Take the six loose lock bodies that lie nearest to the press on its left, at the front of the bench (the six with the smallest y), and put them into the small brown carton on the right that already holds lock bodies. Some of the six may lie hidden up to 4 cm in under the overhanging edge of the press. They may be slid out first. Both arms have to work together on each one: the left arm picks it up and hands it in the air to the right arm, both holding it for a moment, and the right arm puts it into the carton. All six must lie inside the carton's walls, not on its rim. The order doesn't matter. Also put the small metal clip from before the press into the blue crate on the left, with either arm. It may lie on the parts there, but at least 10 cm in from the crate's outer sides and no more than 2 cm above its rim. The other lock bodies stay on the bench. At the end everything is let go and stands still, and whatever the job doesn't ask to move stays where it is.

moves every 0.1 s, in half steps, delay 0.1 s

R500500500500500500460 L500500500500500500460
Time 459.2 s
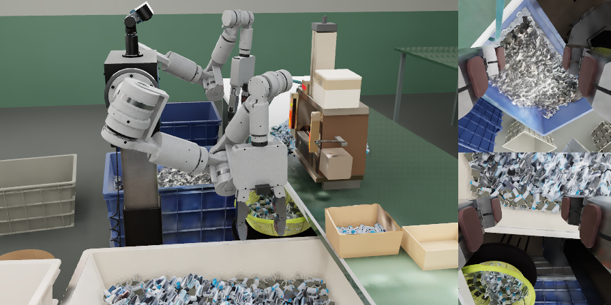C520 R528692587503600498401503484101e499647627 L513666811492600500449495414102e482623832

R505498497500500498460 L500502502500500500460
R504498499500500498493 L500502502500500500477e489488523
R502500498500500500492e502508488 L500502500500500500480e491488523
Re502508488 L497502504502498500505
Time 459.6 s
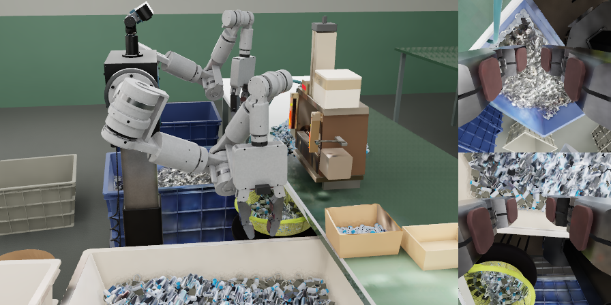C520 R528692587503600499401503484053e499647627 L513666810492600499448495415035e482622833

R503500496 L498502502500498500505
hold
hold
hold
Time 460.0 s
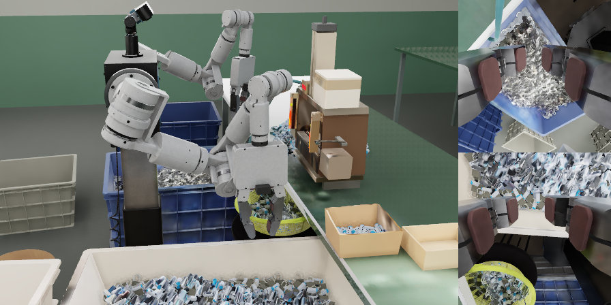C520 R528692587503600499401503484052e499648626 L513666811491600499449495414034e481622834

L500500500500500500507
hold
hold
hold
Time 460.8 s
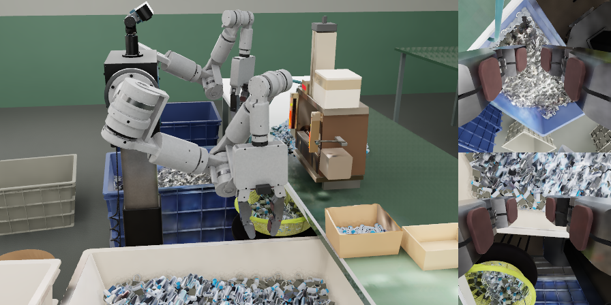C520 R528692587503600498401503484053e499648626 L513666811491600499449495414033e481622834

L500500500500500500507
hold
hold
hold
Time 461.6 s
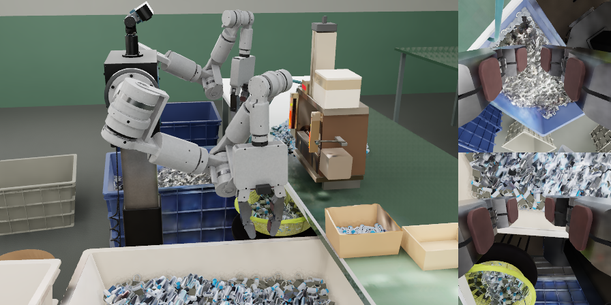C520 R528692587503600498401503484052e499648626 L513666811491600499449495414034e481622834

L500500500500500500505
hold
hold
hold
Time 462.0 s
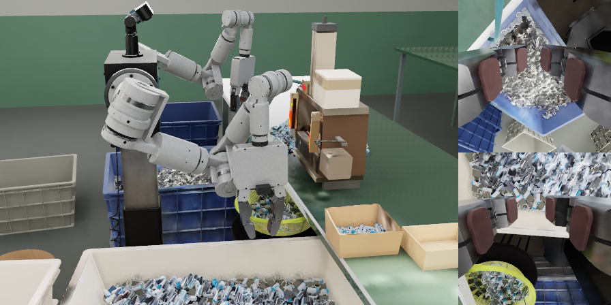C520 R528692587503600498401503484053e499648626 L513666811491600499449495414033e481622834

L500500500500500500506
hold
hold
hold
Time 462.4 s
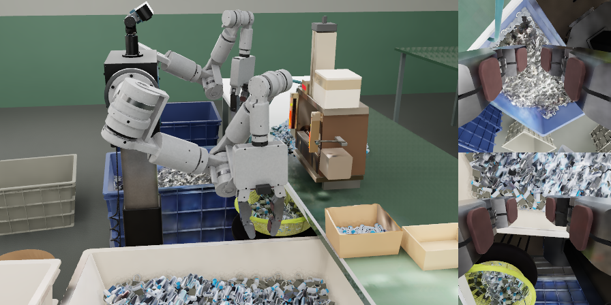C520 R528692587503600498401503484052e499648626 L513666811491600499449495414033e481622834

L500500500500500500506
hold
L508504489500496500500
L513506480502492498507
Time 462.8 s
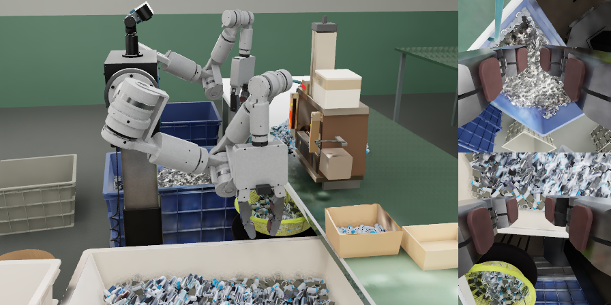C520 R528692587503600498401503484052e499648626 L513666811492600499449495414035e481621834

L515506480502490498500e496482516
L516506476500492498500e493476523
L513504482502492498500
L513504482502492498507
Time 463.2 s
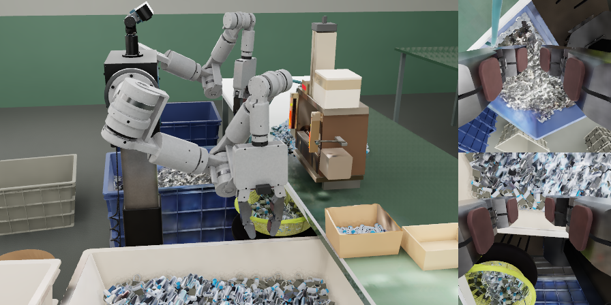C520 R528692587503600498401503484053e499648626 L516668806493600500455497411035e481619835

L515506480500492498500
L515506478500490498500e502492500
L513506478500490498500e502490500
L513504478502492498507
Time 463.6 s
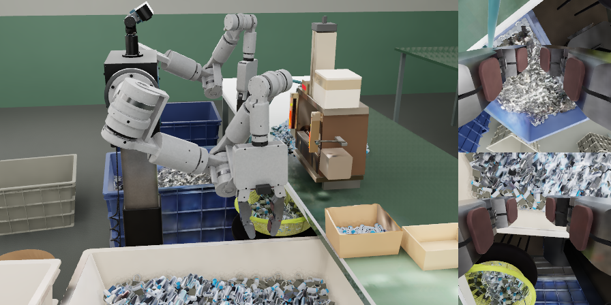C520 R528692587503600498401503484053e499648626 L520669801494600500461498408035e483619834

L513504478502492498500
L514506476500492498500
L513506478500492498500
L514504476501492496507
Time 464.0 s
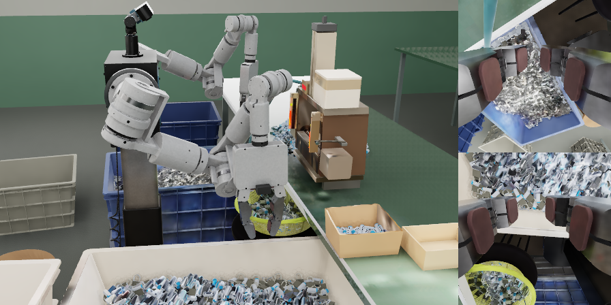C520 R528692587503600498401503484052e499648626 L523670797496600501468499405036e484618831

L514504476501492496500
L514504476500492498500
L514504476500492498505
L511504477500492498505
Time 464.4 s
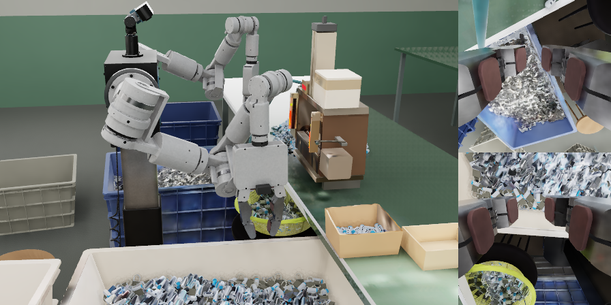C520 R528692587503600498401503484052e499648626 L526671792498600501474500403038e486619828

L512504475500492498500
L514502476500492498500
L514502474501492496507
L512502473501492496500
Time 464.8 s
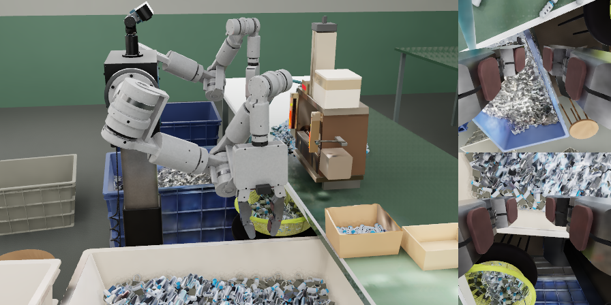C520 R528692587503600498401503484053e499648626 L528671787500600501481501402040e488619824

L512504475500492498500e511510469
L512504475500492498500e511512467
L512502471501492496508
L512502473501492496500
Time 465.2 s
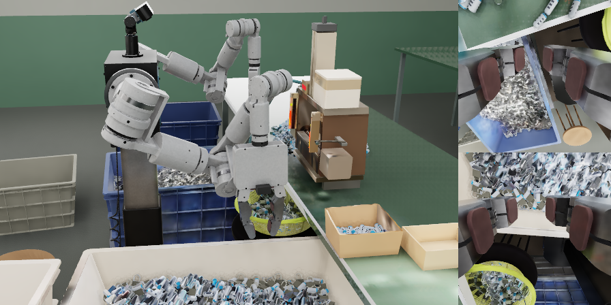C520 R528692587503600498401503484052e499648626 L531671782502600502487502401040e490620819

L512500473500492498500
L512500473498492498505
L512500475499492496505
L509502477501494496500e506512471
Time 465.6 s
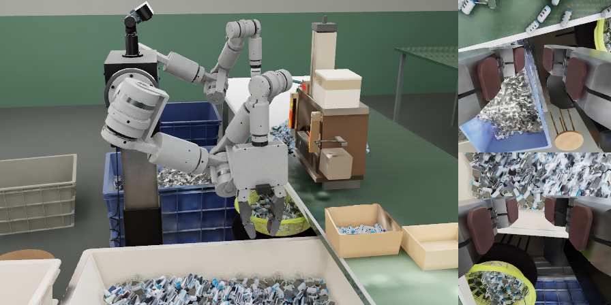C520 R528692587503600498401503484052e499648626 L534672777504600502494502400040e491621815

L510502475501494496500e507512467
L510500471498492498505
L510500471498492498505
L510500473499492496500
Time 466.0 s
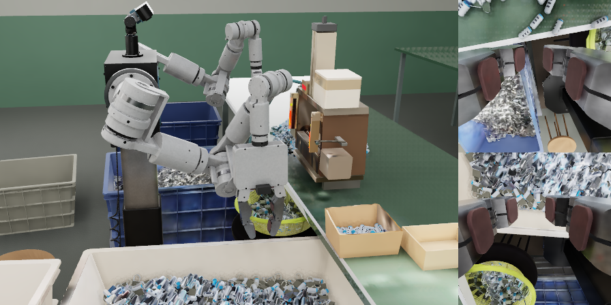C520 R528692587503600498401503484053e499648626 L536672771507600502499502400039e492622810

L509498477501494496500
L509500479500494498507
L507500481e504510474
L504500484498496498500e501512476
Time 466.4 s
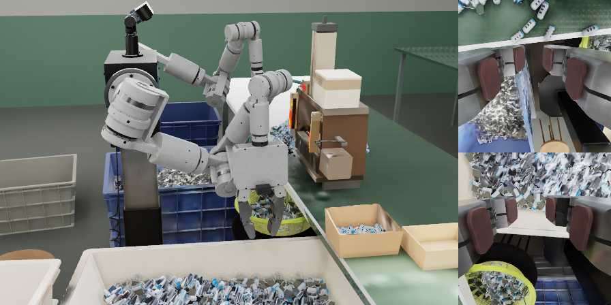C520 R528692587503600498401503484053e499648626 L538672767509600503505502400038e493623806

L505500482498496498500
L504498486500496498509
L504498488500496498500
L506500489
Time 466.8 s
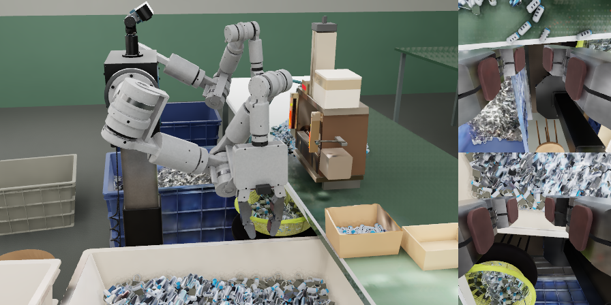C520 R528692587503600498401503484051e499648626 L539672764510599502508502400037e494624802

L504500488498498498500
L503498490498496498508e500508484
L503498492e500506484
L501500490
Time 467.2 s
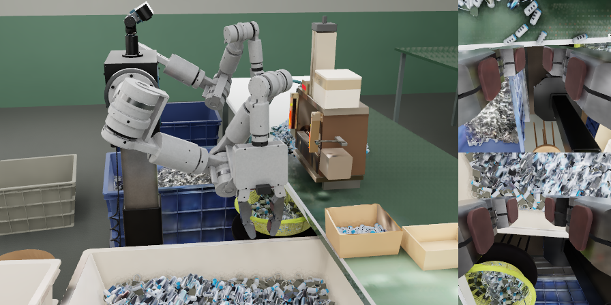C520 R528692587503600498401503484053e499648626 L540671762512599502510501401035e494624800

L503500492500498498506
L503500494
L501500494
L501498494
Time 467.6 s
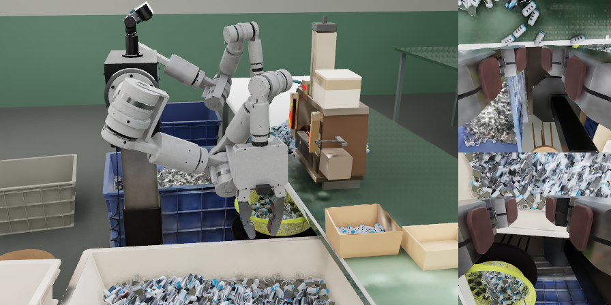C520 R528692587503600498401503484053e499648626 L541672761512599502511501401033e494625799

L501498494500498500508
L503500496
L503500496498498500500
L501500494
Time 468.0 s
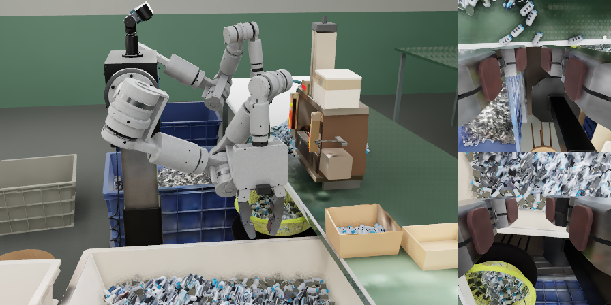C520 R528692587503600498401503484052e499648626 L541672759513599502512501401034e494625798

L501500496500498498506
L503500496
L503500494
L501500494
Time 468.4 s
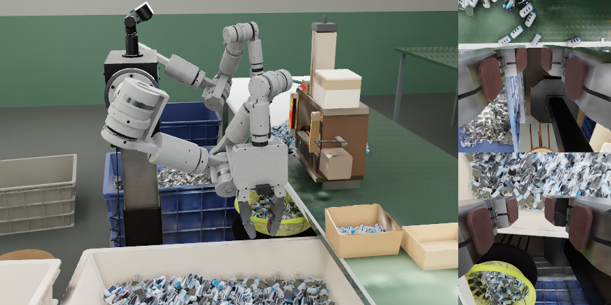C520 R528692587503600498401503484052e499648626 L541671759513599502513500401033e495625798

L501498496500498500507
hold
hold
hold
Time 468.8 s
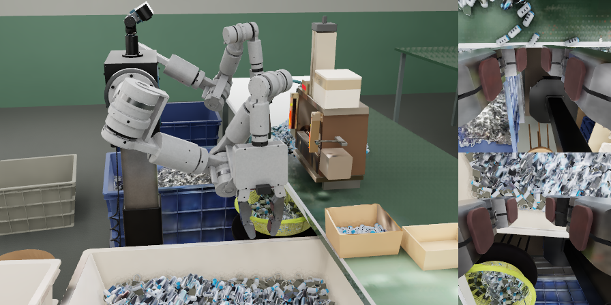C520 R528692587503600498401503484053e499648626 L541671758513599502514500401033e495625797

L500500500500500500506
hold
hold
hold
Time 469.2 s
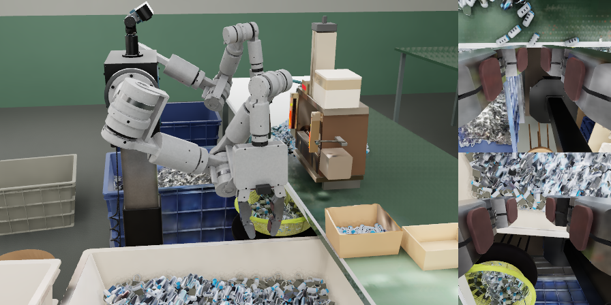C520 R528692587503600498401503484052e499648626 L541671758513599502514500401033e495625797

L500500500500500500506
hold
hold
L500500500500500500506
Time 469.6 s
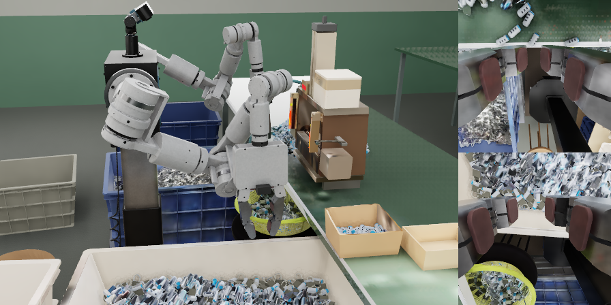C520 R528692587503600498401503484052e499648626 L541671758513599502514500401035e495625797

hold
hold
hold
L500500500500500500507
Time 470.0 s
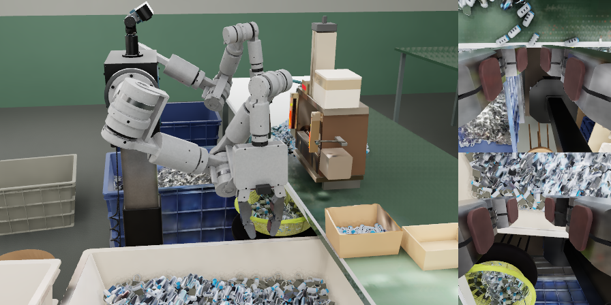C520 R528692587503600498401503484052e499648626 L541671758514599502514500401036e495625797

hold
hold
hold
L500500500500500500507
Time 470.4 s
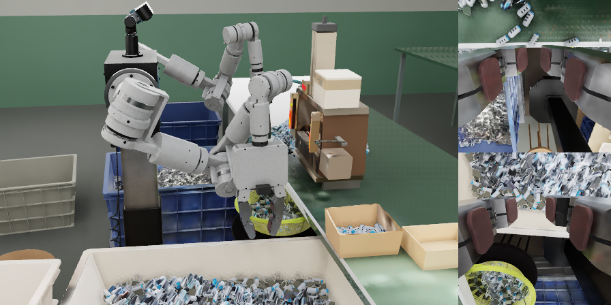C520 R528692587503600498401503484053e499648626 L541671758514599502514500401035e495625797

hold
hold
hold
L500500498500500500507
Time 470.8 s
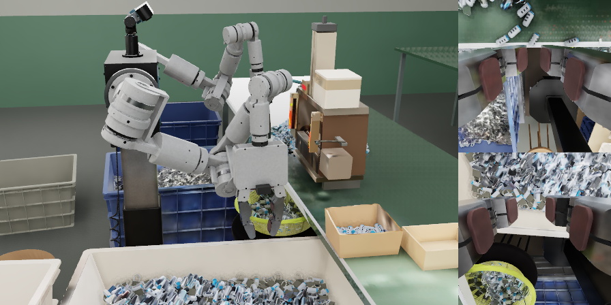C520 R528692587503600498401503484052e499648626 L541671758514599502514500401036e495625797

hold
hold
hold
L500500500500500500508
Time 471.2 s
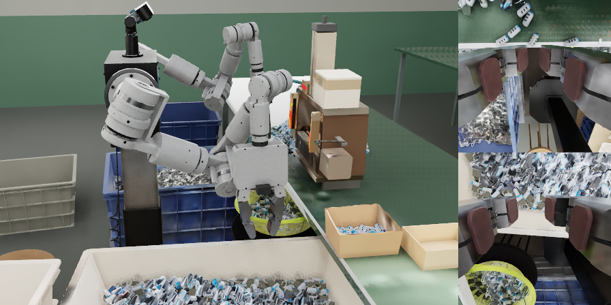C520 R528692587503600498401503484052e499648626 L541671757513599502514500401035e495625797

hold
hold
hold
L500500500500500500509
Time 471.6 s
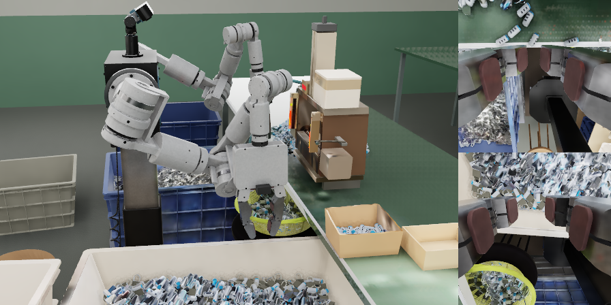C520 R528692587503600498401503484053e499648626 L541671757513599502514500401036e495625797

hold
hold
L500500500500500500505
L500500500500500500506
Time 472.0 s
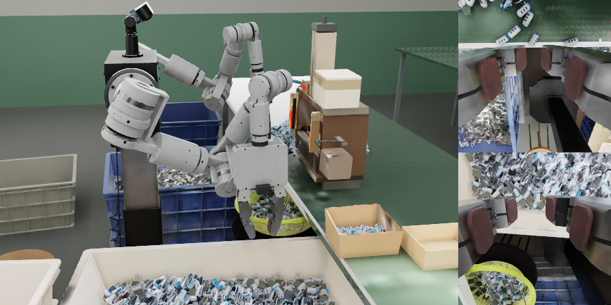C520 R528692587503600498401503484053e499648626 L541671757513599502514500401038e495625797

hold
hold
hold
L500500500500500500505
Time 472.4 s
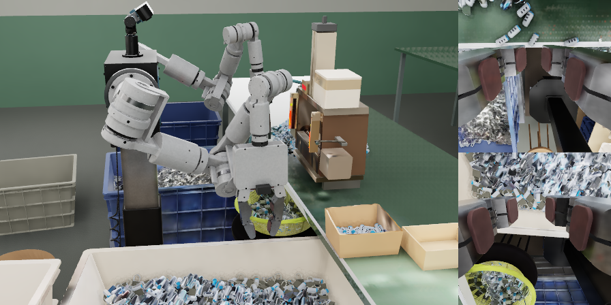C520 R528692587503600498401503484052e499648626 L541671757513599502514500401038e495625797

hold
hold
L500500500500500500506
L500500500500500500505
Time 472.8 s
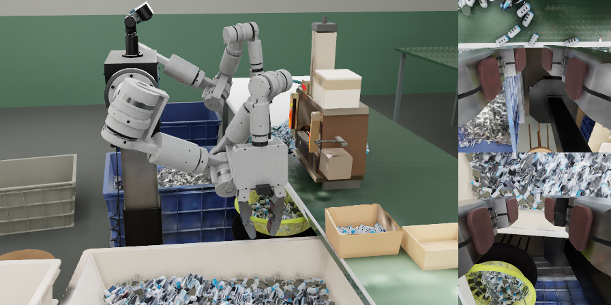C520 R528692587503600498401503484052e499648626 L541671757513599502514500401039e495625797

hold
hold
L500500500500500500506
hold
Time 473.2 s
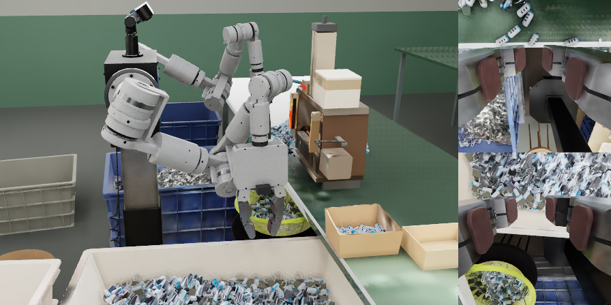C520 R528692587503600498401503484053e499648626 L541671757513599502514500401039e495625797

hold
hold
L500500500500500500507
hold
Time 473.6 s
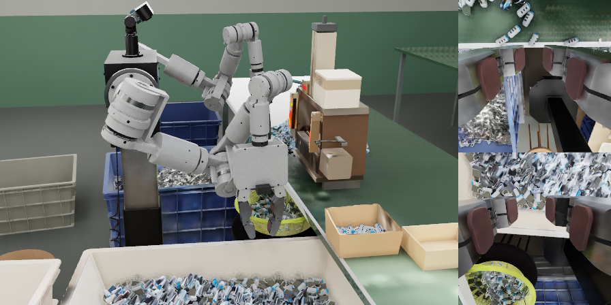C520 R528692587503600498401503484052e499648626 L542671757513599502514500401040e495625797

hold
hold
L500500500500500500507
hold
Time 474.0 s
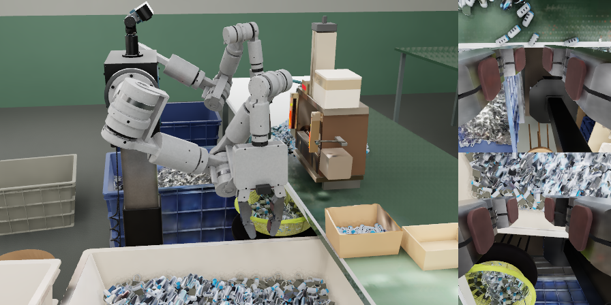C520 R528692587503600498401503484052e499648626 L541671757513599502514500401040e495625797

hold
hold
L500500500500500500505
L500500500500500500505
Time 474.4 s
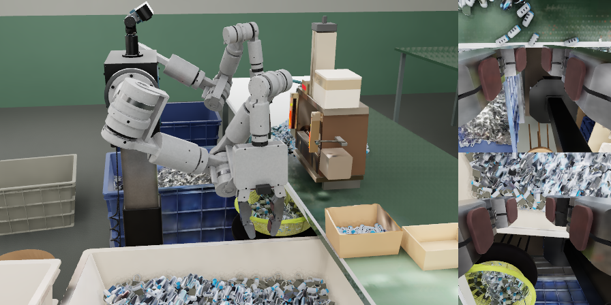C520 R528692587503600498401503484053e499648626 L541671757513599502514500401038e495625797

hold
hold
L500500500500500500505
hold
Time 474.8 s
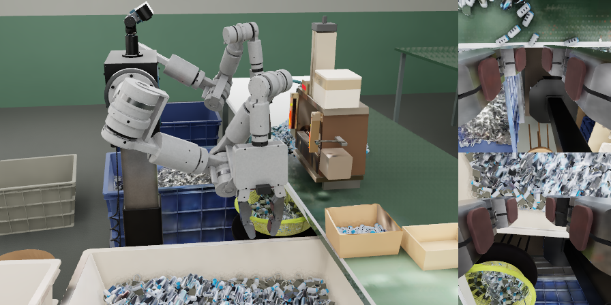C520 R528692587503600498401503484052e499648626 L541671757513599502514500401039e495625797

hold
hold
L500500500500500500505
L500500500500500500505
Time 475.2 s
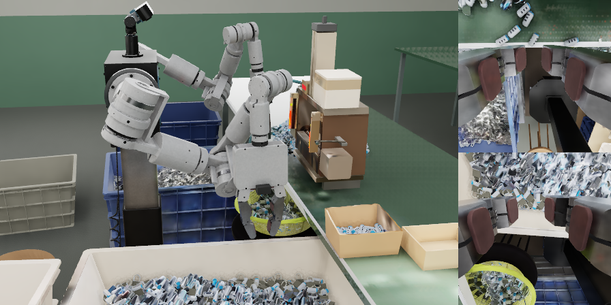C520 R528692587503600498401503484052e499648626 L541671757513599502514500401038e495625797

hold
hold
L500500500500500500505
hold
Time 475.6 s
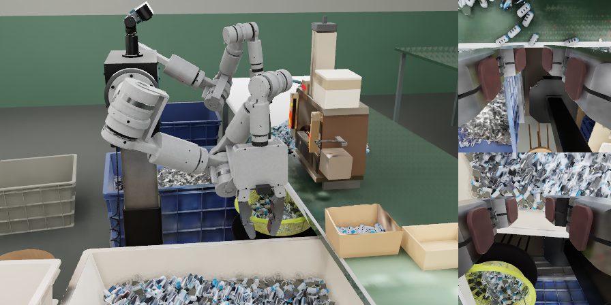C520 R528692587503600498401503484053e499648626 L541671757513599502514500401039e495625797

hold
hold
L500500500500500500508
hold
